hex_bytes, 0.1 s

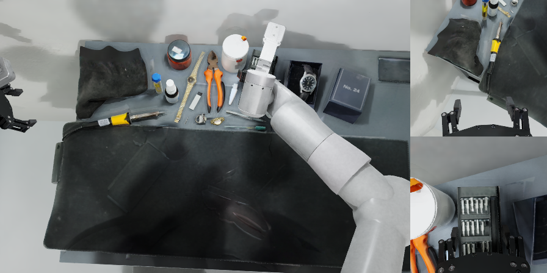R 136 1168 466, 13 86 49, 97 1 -26, 67. L -391 1006 333, 51 82 27, 47 0 -88, 70. Camera 1208, 0 97 26, 100 0 0

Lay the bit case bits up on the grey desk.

7EA7FB830800800800335800800800800800800000
